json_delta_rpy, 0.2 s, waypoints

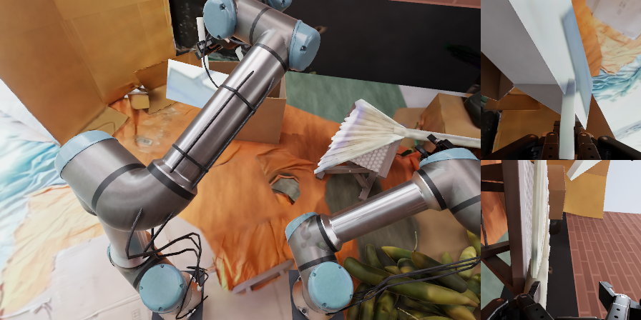R 521 -683 310, 81 58 10, -10 -2 99, 77. L 588 118 681, 31 62 -73, -72 65 25, 19. Camera -105 2 1239, 51 1 -86, -1 -100 -2

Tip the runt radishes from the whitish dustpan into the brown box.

{"right": {"position": {"x": -0.2, "y": 0.2, "z": 0.2}, "rotation": {"roll": 0.0, "pitch": -0.1, "yaw": 0.0}, "grip": 0.87}, "left": {"position": {"x": 12.7, "y": -5.5, "z": 5.0}, "rotation": {"roll": 1.3, "pitch": 2.9, "yaw": 0.4}, "grip": 0.00}}
